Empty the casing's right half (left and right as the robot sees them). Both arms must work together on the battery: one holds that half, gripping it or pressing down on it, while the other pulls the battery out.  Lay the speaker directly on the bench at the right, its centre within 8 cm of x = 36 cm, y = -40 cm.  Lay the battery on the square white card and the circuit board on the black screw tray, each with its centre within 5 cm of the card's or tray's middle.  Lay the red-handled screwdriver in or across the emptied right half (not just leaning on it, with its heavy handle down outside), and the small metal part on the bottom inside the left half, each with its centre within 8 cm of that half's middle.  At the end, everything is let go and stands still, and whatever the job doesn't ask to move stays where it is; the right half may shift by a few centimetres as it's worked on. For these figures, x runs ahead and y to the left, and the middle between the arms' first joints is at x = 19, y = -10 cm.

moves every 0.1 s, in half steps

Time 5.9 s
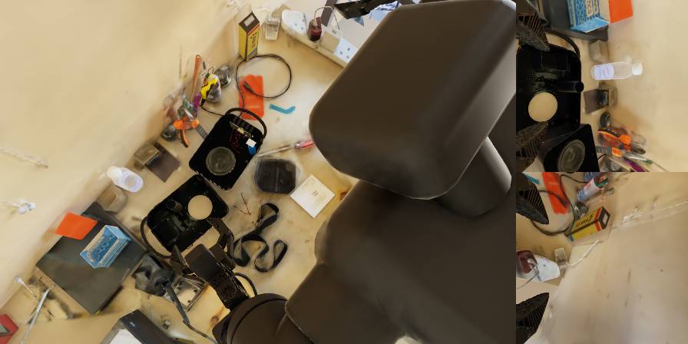C578 R550711410423559525531500595095e615667309 L460739266446558562576501565095e542649173

R490504482499496499500 L498498491495506497500
R478510463496490496500 L494496481490510495500
R457520428493482493500e537484494 L484488464482520495500
R443526406492476491500e547480496 L483488451474528491500e421466439
R438534389491472487500 L472482442468532491500e402462438
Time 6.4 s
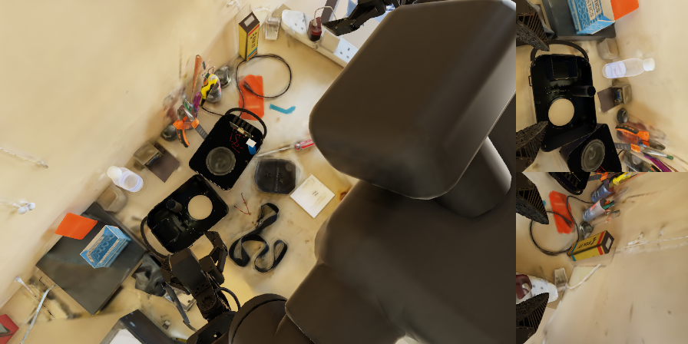C578 R541715396424563513519503598095e620665308 L459738257461571559585504552095e531645165

R436534386489472488500 L475482442467536490500
R430530386491472490500e525488513 L471482440468536488500
R431530387491472490500e524488521 L471486440468536488500
R434532384495474491500 L468490440467536490484
R433530386497480494500 L471490443467536490484
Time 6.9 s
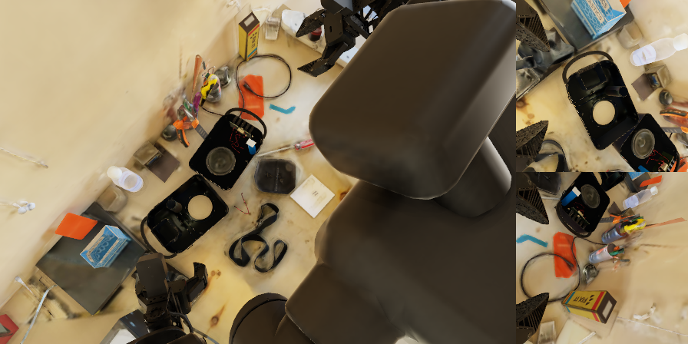C578 R524723368429570492498509600095e623663310 L454736241489590542598502520090e504634157

R430530383496482496500 L471492443467534490474
R427528383496482498500e494502505 L469496439467534490480
R427526385496484498500e491504514 L471498437467536490476
R433528386497482497500 L472500436465536488483
R428524387499480499500 L472502436465534488477
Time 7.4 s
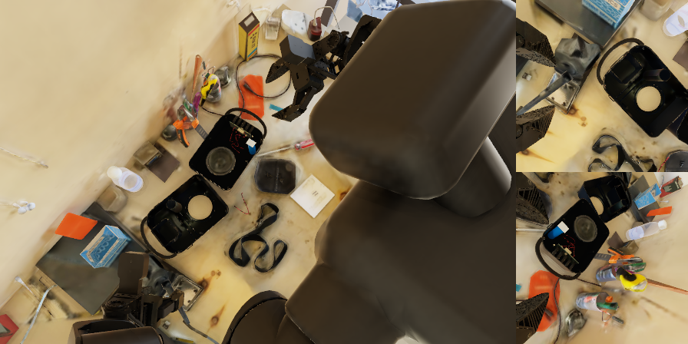C578 R508729342433572481485511598095e620665309 L449735227508598517599493492058e479622160

R427526388496482498500 L471502437467534490484
R435522403496486498500 L475502448472528490482
R445520418499488499500e466512519 L477500459476524492488
R461512444499492499500e479506527 L482500476485516495489
R476510465499492499500 L488500489492510497494
